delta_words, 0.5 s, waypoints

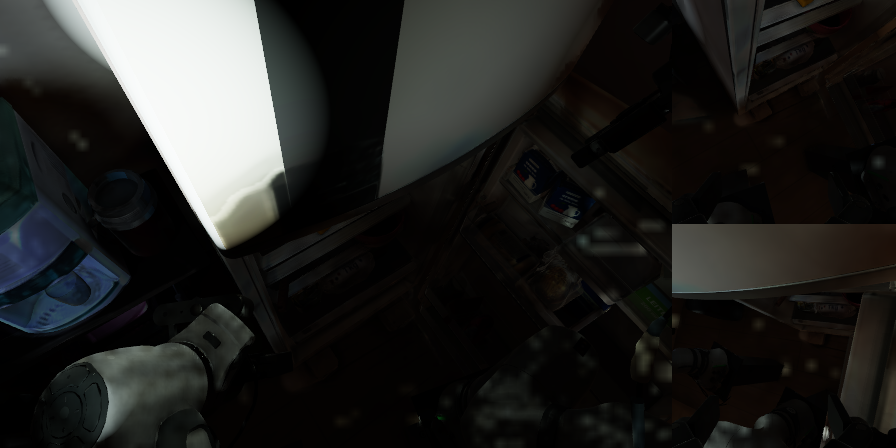R 341 456 367, -52 85 -8, 62 45 64, 89. L -124 667 128, 22 93 29, 97 -24 5, 89. Camera 906, 0 87 49, 100 0 0

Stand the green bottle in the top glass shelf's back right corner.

R right 52 up 44 away 40 tipnear 10 ccw 7 tipleft 4 L right 70 down 10 away 30 tipaway 1 ccw 4 tipright 5
